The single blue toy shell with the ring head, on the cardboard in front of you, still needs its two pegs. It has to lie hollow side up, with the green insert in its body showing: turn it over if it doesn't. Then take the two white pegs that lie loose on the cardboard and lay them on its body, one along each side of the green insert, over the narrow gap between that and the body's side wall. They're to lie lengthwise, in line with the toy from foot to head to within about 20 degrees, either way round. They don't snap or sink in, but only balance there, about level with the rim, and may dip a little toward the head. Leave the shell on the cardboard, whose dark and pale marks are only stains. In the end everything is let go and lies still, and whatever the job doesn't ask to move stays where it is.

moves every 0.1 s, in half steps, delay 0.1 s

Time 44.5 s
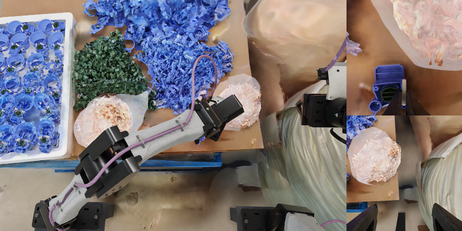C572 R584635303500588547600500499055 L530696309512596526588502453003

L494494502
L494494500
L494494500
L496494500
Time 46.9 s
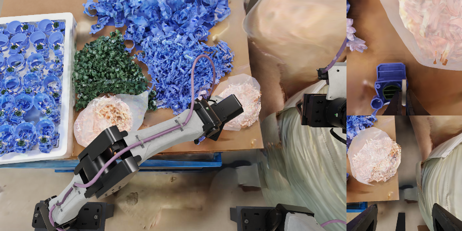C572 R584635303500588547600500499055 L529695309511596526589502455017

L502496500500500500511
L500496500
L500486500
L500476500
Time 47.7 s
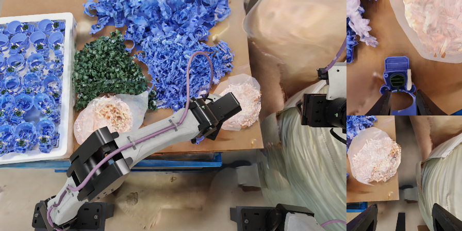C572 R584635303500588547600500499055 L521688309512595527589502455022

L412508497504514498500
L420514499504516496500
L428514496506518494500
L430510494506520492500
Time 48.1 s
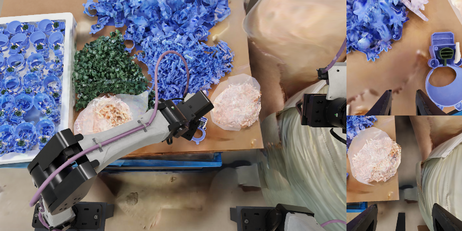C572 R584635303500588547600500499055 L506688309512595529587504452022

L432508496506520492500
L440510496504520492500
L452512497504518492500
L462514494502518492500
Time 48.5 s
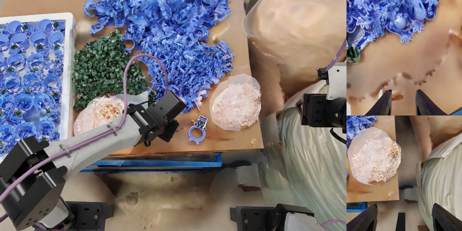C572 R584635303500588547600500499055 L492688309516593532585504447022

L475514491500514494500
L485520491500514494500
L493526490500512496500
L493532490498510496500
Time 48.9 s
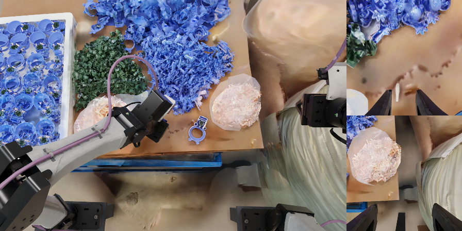C572 R584635303500588547600500499055 L488689309518593533582504444022

L494530492498508496500
L496528492498508496500
L495526490498508496500
L495526490498508496500
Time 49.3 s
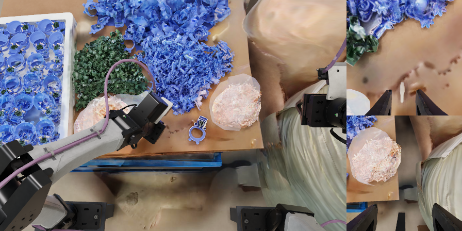C572 R584635303500588547600500499055 L486692309519592533582504442022

L495522490498506496500
L500518492496506496500
L504512492496506496500
L506512492496506496500
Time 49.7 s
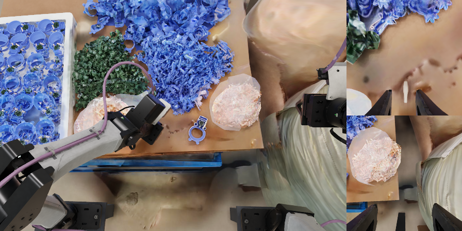C572 R584635303500588547600500499055 L485693309519592533581504442022

L503512490496504496500
L503512490496504496500
L501512490
L502508494
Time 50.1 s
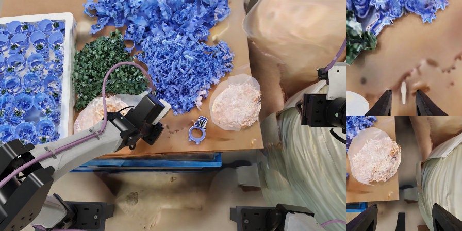C572 R584635303500588547600500499055 L486694308521592532580502441022

L502506496
L500504498
L498506498
L498504498
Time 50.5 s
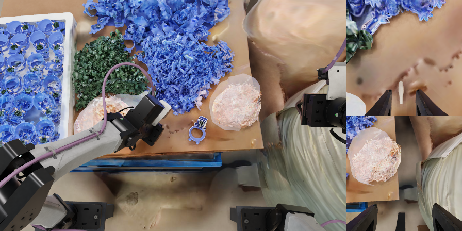C572 R584635303500588547600500499055 L486694308522592531580501440022

L498504498
L498504500
L498504500
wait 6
L498512500
L496518500500498502500
L496522500
L498522500
L500518502500496500500
L502512502
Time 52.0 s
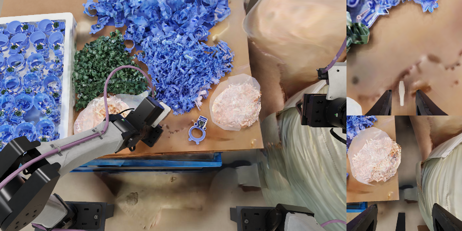C572 R584635303500588547600500499055 L486698307521593530580501440022

L502510502
L500512502
L500510502
L500508502
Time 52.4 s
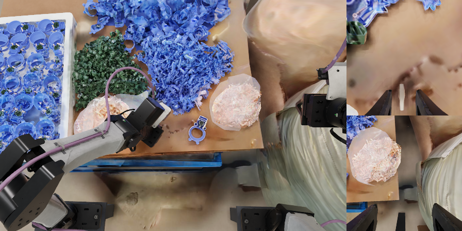C572 R584635303500588547600500499055 L486700307521593530580501440022

hold
hold
hold
hold
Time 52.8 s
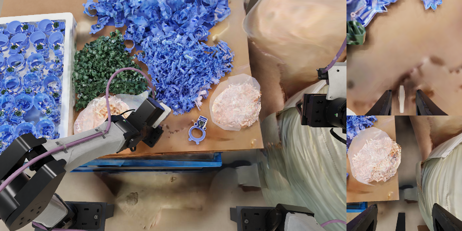C572 R584635303500588547600500499055 L486700307521593531580501440022

L498502500500496500483
L498502500500498500483
L498500500500498500493
hold
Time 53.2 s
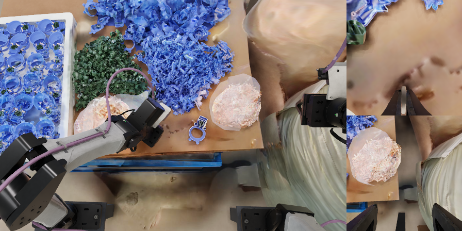C572 R584635303500588547600500499055 L486700307521593531581501441005

hold
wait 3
L500476500500498500500
L500450500500496500500
L524428505500492500500
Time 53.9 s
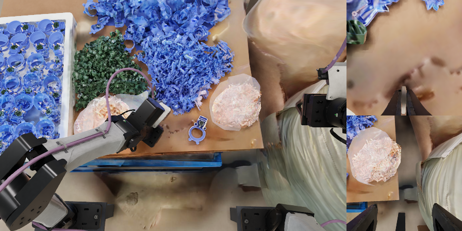C572 R584635303500588547600500499055 L485699307519593530582501443004

L553406511502488498500
L583416519506488496500
L591446513504488498500
L570484504498488502500
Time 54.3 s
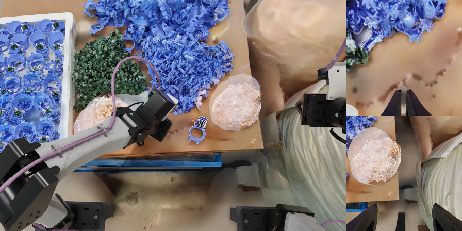C572 R584635303500588547600500499055 L497687311522591535584500446004

L564504504494486506500
L569500508494486504500
L571488512498488502500
L573486510500488500500
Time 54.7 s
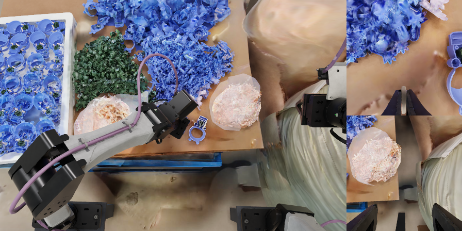C572 R584635303500588547600500499055 L508689313518592534587501451004

L560490504500488502500
L554492505500490502500
L544494503498492502500
L532492502498494502500
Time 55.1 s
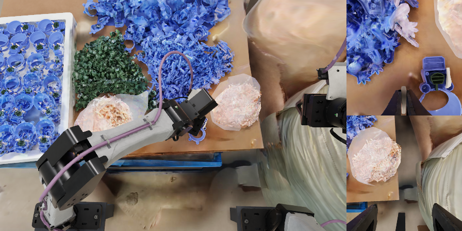C572 R584635303500588547600500499055 L517689314517592535589501455004

L526496502
L522500499500496502500
L522502499
L524502497500498502500
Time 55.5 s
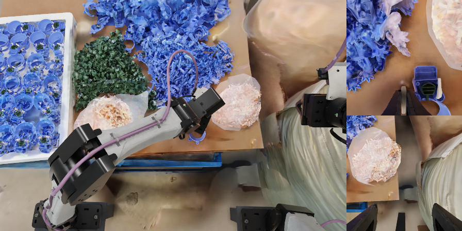C572 R584635303500588547600500499055 L520691315515593535591501458004

L524500499
L524498501502498502500
L522498501
L518496499
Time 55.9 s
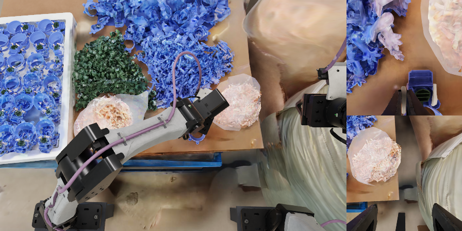C572 R584635303500588547600500499055 L523692315514593535591501459004

L512494497
L508492498
L508490498
L510490497
L510490497
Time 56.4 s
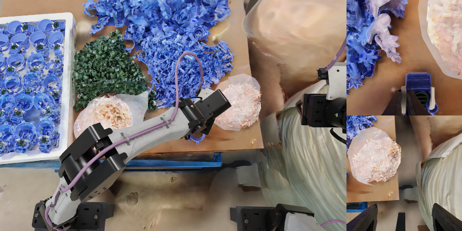C572 R584635303500588547600500499055 L523692315514593535591502459004

L508492498
L504498498
hold
hold
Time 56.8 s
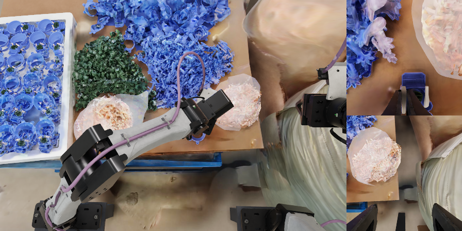C572 R584635303500588547600500499055 L524691315514593535591502459004

hold
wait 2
L502504500500498498500
L502510498
L504512496
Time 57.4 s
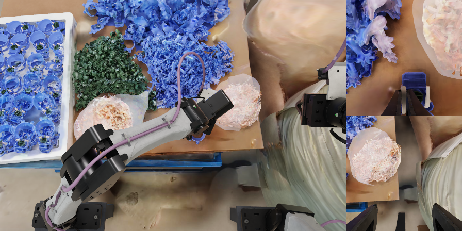C572 R584635303500588547600500499055 L524692315514593535591502459004

L504516496
L502522496
L500520498
L496516498
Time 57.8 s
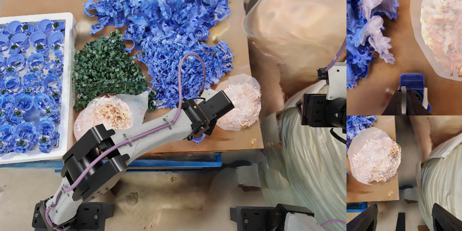C572 R584635303500588547600500499055 L525692315514592536591502459004

L494514496
L494514496
L494514496
L494514496
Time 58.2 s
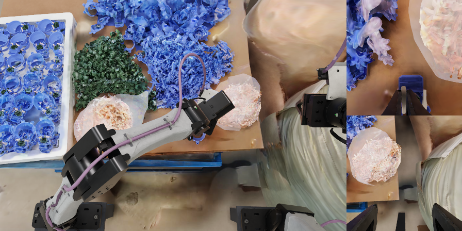C572 R584635303500588547600500499055 L525693315515592536591501459004

L494512496
L496508498
hold
hold
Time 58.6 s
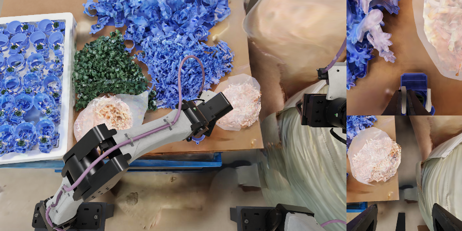C572 R584635303500588547600500499055 L524694314514593535591502459004

hold
hold
hold
L498500498500500500512
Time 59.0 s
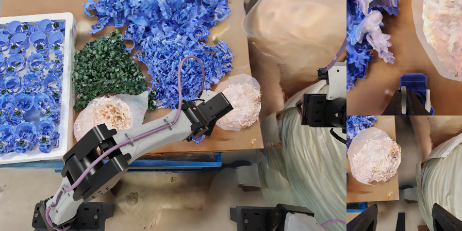C572 R584635303500588547600500499055 L525694315514592535591502459006

L500500498500500500512
L500500500500500500507
L502496500
hold
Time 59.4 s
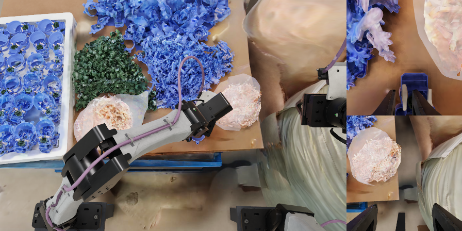C572 R584635303500588547600500499055 L524695314514593535591502459015

L502496500
L502496502
L502494500
L502484500
L502474500
L502446500
L504416502
L504392504
L500380500
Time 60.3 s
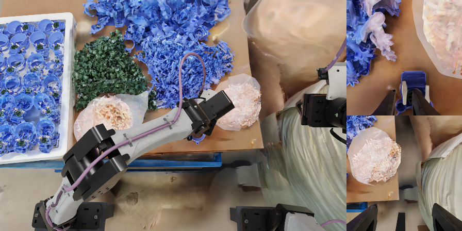C572 R584635303500588547600500499055 L525690315513593535591503459015

L496402496
L494426494
L492452494
L494466496
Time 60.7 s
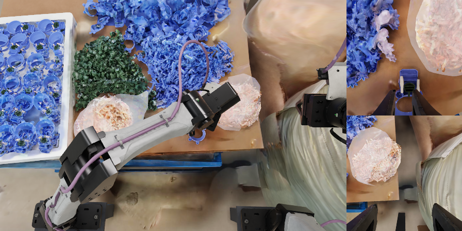C572 R584635303500588547600500499055 L525682315512593534591503459015

L498464498
L500462500
L502462502504500494500
L504466504504500494500
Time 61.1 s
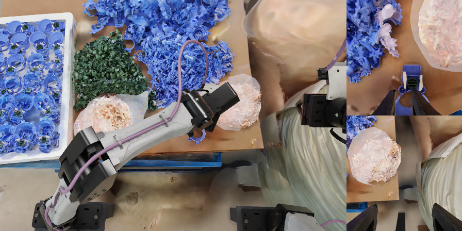C572 R584635303500588547600500499055 L524680314512593534591503459015

L504480504
hold
L498508498
L498510498
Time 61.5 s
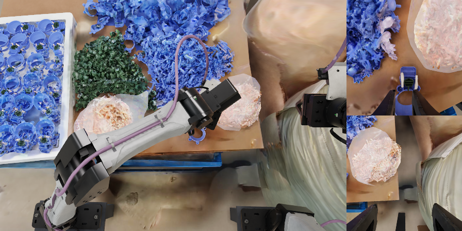C572 R584635303500588547600500499055 L525676315514592536591502459015

L498510498
L498510500
L498510498
L498510498
L498508500
L498508500
L498508498
L498508498
L498508500
L500508500
L500506500
L500506500
L500506500
L500506500
L500506500
L500506500
L500506500
L500506498
L500506498
L500504500
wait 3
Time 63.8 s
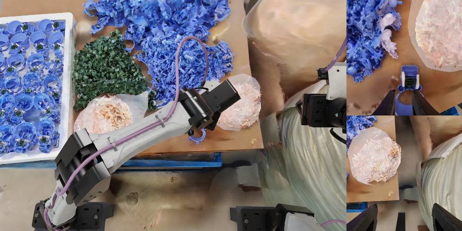C572 R584635303500588547600500499055 L524677314514593535591502459015

done
